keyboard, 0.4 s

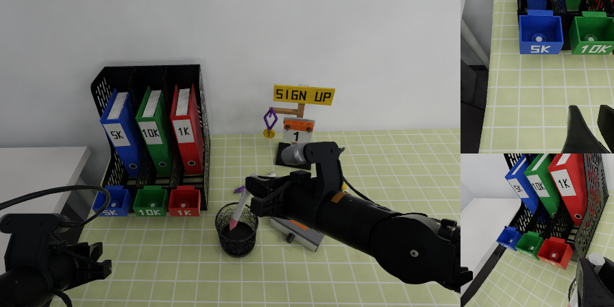R 26 349 247, -66 39 64, 74 47 48, 11. L -259 425 173, 4 75 66, 100 -2 -4, 19. Camera 591, -3 74 67, 100 5 0

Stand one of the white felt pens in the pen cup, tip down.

R> d2 f22 w13 i2 e3 l1 x11
